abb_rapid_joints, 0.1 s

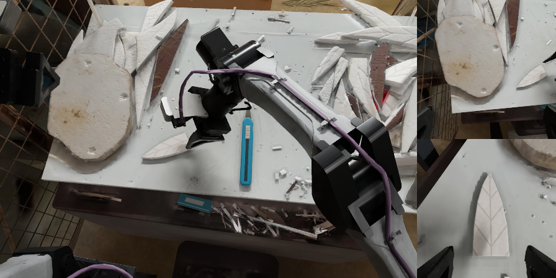R joints 43 153 137 -61 -44 -72, 321 149 56, -36 61 -71, 87 50 -2, 57. L joints 12 73 90 -79 7 12, 274 348 311, 48 -2 -87, -3 -100 0, 90. Camera 58 -2 714, 36 14 -92, 17 -98 -9
T_ROB_R: MoveAbsJ [43.0,153.4,136.8,-61.3,-43.5,-71.6], vmax, fine, tool0;
T_ROB_R: g_MoveTo 57.0;
T_ROB_L: MoveAbsJ [11.7,73.3,90.2,-78.5,6.7,11.7], vmax, fine, tool0;
T_ROB_L: g_MoveTo 89.6;

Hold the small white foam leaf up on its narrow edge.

T_ROB_R: MoveAbsJ [43.3,153.7,133.8,-57.0,-43.3,-71.0], vmax, fine, tool0;
T_ROB_R: g_MoveTo 56.6;
